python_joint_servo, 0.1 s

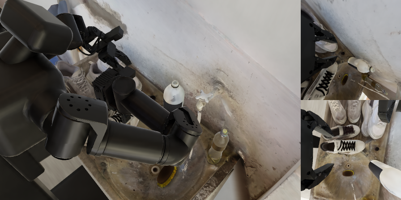R joints -62 -38 94 -130 -142 6 -88, 230 -37 168, 2 -1 -100, 16 -99 1, 103. L joints -11 28 -20 -135 -1 84 -38, 431 118 191, 44 -43 -79, -71 -71 0, 55. Camera -73 -573 1137, 39 42 -82, 73 -68 0
right.servo_j([-1.088, -0.662, 1.633, -2.274, -2.485, 0.106, -1.540])
right.gripper.move(0.103)
left.servo_j([-0.184, 0.491, -0.344, -2.351, -0.021, 1.474, -0.658])
left.gripper.move(0.055)

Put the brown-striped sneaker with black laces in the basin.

right.servo_j([-1.090, -0.635, 1.633, -2.263, -2.491, 0.093, -1.548])
